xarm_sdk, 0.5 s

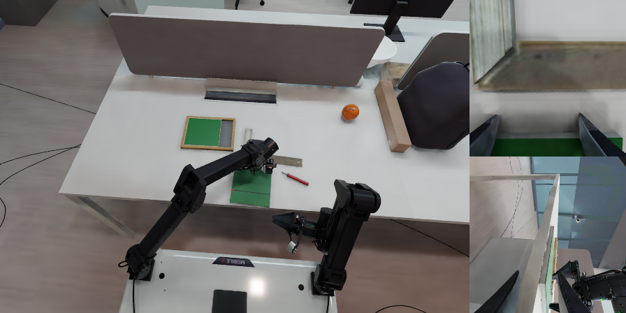R 207 -154 8, 24 96 -12, 2 12 99, 40. L 426 -60 13, 37 -1 -93, -5 -100 -1, 80. Camera -101 -7 934, 53 3 -85, 7 -100 1
right.set_servo_cartesian([206.7, -154.0, 8.3, 97.1, 0.5, 166.3])
right.set_gripper_position(386)
left.set_servo_cartesian([425.9, -59.7, 13.2, -179.6, -22.0, -2.9])
left.set_gripper_position(769)

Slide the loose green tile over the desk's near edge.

right.set_gripper_position(398)
left.set_servo_cartesian([395.2, -52.8, 12.4, -179.9, -22.3, -2.2])
left.set_gripper_position(772)
